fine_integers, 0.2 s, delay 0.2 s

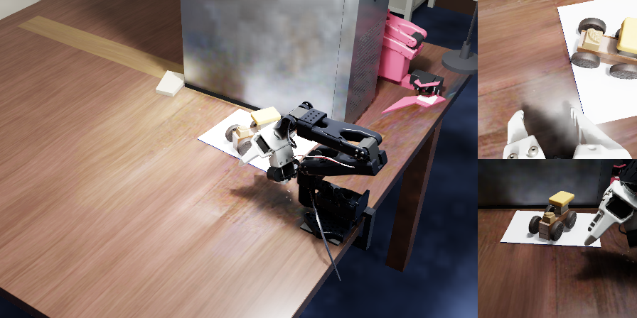R 160 -14 63, 52 -11 -85, -25 -97 -3, 48. Camera -382 822 833, 45 -65 -62, -82 -57 0
15951,-1357,6251,29553,-3915,8546,4800

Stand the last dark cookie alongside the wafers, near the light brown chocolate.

14951,-518,6046,29771,-3334,8591,4926
